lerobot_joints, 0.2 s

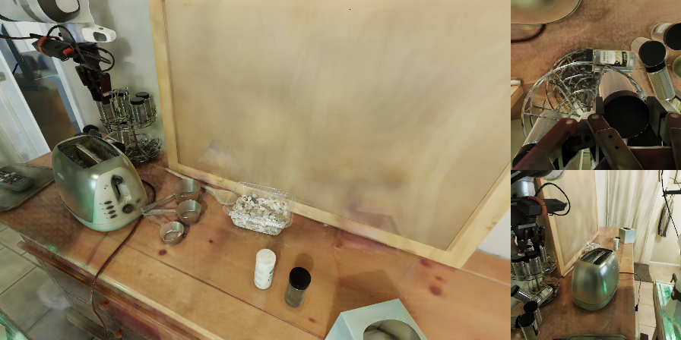R joints 17 10 5 -99 -1 110 27, 573 224 235, 1 0 -100, 8 100 0, 45. Camera 95 -571 544, 74 34 -58, 46 -89 6
{"j1.pos": 17.2, "j2.pos": 9.9, "j3.pos": 4.5, "j4.pos": -99.3, "j5.pos": -1.5, "j6.pos": 110.2, "j7.pos": 27.4, "grip.pos": 51}

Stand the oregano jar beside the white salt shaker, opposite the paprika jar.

{"j1.pos": 17.1, "j2.pos": 7.2, "j3.pos": 4.5, "j4.pos": -94.8, "j5.pos": -1.2, "j6.pos": 102.4, "j7.pos": 27.2, "grip.pos": 6}
